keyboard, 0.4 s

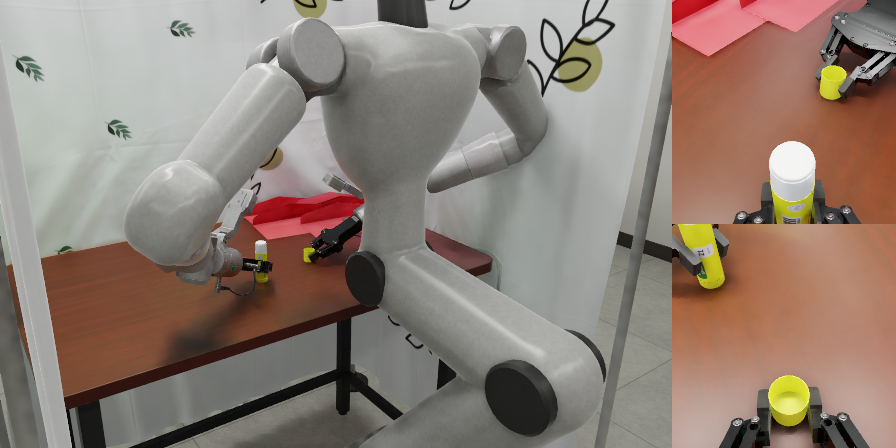R -50 557 1333, -81 50 -30, -35 -2 93, 24. L -158 538 1217, 33 42 85, 93 0 -36, 24. Camera 577, 0 34 94, 100 -1 0

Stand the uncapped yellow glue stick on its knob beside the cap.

R> z15 L> z15
